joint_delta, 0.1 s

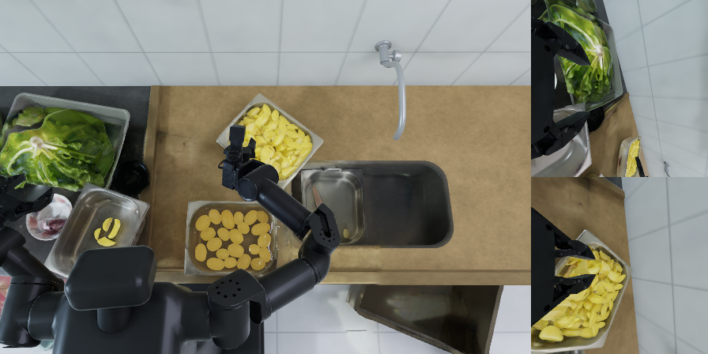R joints -47 -52 63 -108 -99 19 -63, 557 -226 334, 68 -11 -72, -15 -99 1, 37. L joints 3 8 46 -130 -31 46 -91, 385 435 419, 76 -32 -57, -41 -91 -4, 103. Camera 89 -307 1548, 26 0 -96, 0 -100 0

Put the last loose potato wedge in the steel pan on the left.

R496498510462502526503496
